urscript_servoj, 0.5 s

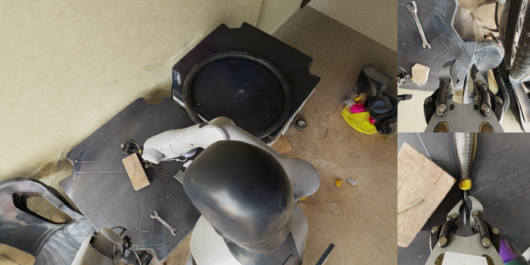R joints -167 99 123 -53 53 20 26, 572 3 14, 42 8 -90, 41 -90 11, 6. L joints -81 -48 94 -132 110 -31 29, 264 320 161, 0 0 -100, -27 96 0, 27. Camera 59 127 1198, 32 -31 -90, -69 -72 0
servoj([-2.9200, 1.7345, 2.1430, -0.9327, 0.9305, 0.3518, 0.4553]) # right
rq_move(243) # right
servoj([-1.4126, -0.8435, 1.6405, -2.3125, 1.9265, -0.5385, 0.4988]) # left
rq_move(198) # left

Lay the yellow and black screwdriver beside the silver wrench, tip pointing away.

servoj([-2.8833, 1.7213, 2.1507, -0.9713, 0.9351, 0.3561, 0.4592]) # right
rq_move(255) # right
rq_move(196) # left
